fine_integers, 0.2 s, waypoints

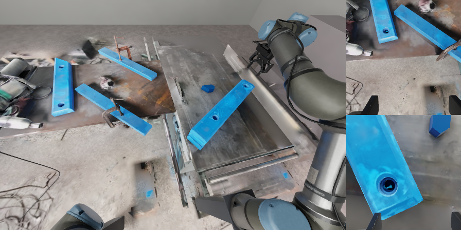R 729 -705 216, -1 16 -99, 98 19 2, 88. L 375 433 433, 46 0 -89, -2 -100 -1, 88. Camera 149 9 705, 52 -18 -84, -19 -98 9
72875,-70495,21612,-19207,-23371,-1767,8760,37484,43277,43317,-30429,329,-7476,8760

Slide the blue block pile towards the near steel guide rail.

73228,-73883,17256,-17534,-24171,-1968,8760,37484,43278,43318,-30429,329,-7476,8760
